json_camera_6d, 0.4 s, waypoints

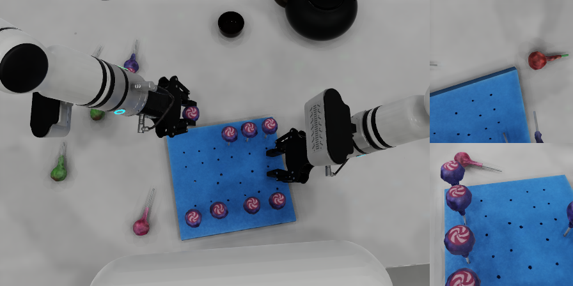R 102 35 781, -59 25 77, 1 -95 32, 31. L -41 -46 708, 49 11 87, 5 -99 10, 23. Camera 774, 0 -33 -94
{"right": {"position": [0.102, 0.035, 0.781], "rotation": [-0.810, -0.199, -0.551, 0.014, -0.947, 0.321], "gripper": 0.031}, "left": {"position": [-0.041, -0.046, 0.708], "rotation": [-0.871, 0.007, 0.490, 0.049, -0.994, 0.102], "gripper": 0.023}}

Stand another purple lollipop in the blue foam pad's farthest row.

{"right": {"position": [0.105, 0.037, 0.783], "rotation": [-0.816, -0.198, -0.544, 0.012, -0.946, 0.325], "gripper": 0.031}, "left": {"position": [-0.008, -0.018, 0.720], "rotation": [-0.784, 0.391, 0.483, -0.266, -0.913, 0.309], "gripper": 0.012}}
